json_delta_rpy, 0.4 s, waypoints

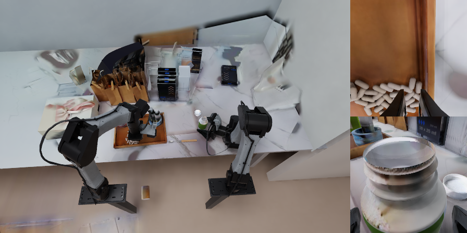R 328 -206 33, 54 81 -23, 83 -56 -2, 86. L 258 143 56, -1 1 -100, -100 2 1, 16. Camera -174 -28 923, 54 -3 -84, -6 -100 0

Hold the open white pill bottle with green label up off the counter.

{"right": {"position": {"x": 0.0, "y": 0.0, "z": 0.2}, "grip": 0.41}, "left": {"position": {"x": 1.4, "y": -1.0, "z": -19.7}, "rotation": {"roll": -0.1, "pitch": 0.0, "yaw": 0.1}}}
